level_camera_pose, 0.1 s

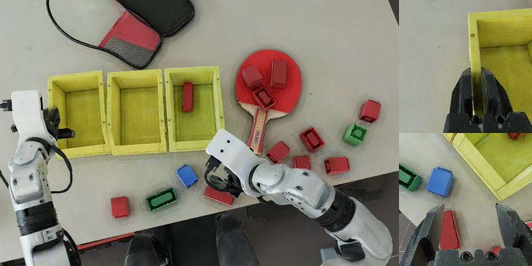R 40 753 138, -54 77 33, 57 4 82, 57. L -314 766 257, -8 60 80, 100 0 10, 11. Camera 838, 0 96 26, 100 0 0
R510688285446577533557504582057 L422691314492560580600500510011

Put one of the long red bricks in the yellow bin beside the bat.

R513690279443577530548502588058 L422691314492560580600500510000
